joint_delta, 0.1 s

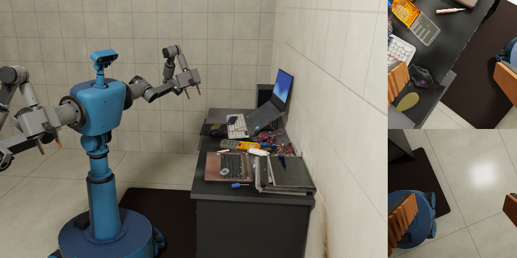R joints -102 0 112 -71 131 29, 263 -492 321, 38 -1 -93, -2 -100 0, 68. L joints -68 5 -115 -110 117 1, 349 494 316, 40 -4 -92, -55 -81 -21, 68. Base. Head 0 32. Camera 1315 -1283 834, -45 83 -34, 88 48 0

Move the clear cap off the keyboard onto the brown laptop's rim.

B509497492
